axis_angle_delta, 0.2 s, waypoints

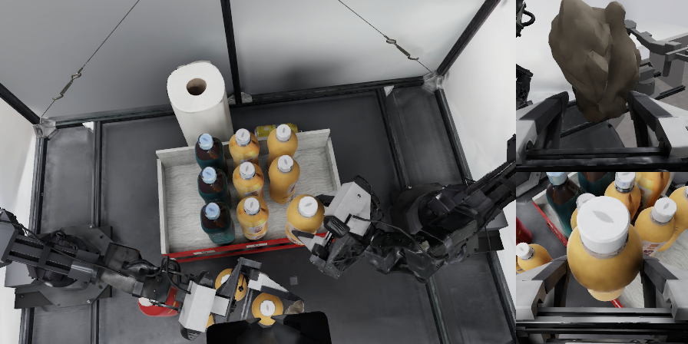R -23 -99 370, 50 60 -63, 77 -64 0, 65. L -193 -44 407, -35 -94 -3, -93 35 -11, 57. Camera -180 -4 1062, 34 -2 -94, -12 -99 -2

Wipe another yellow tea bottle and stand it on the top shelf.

right position: 4.3 1.4 -5.1; rotation: 0.01 -0.16 -0.99 6.5; gripper: 2.4
left position: 2.6 -0.6 7.1; rotation: -0.41 0.29 0.87 3.4; gripper: 1.7
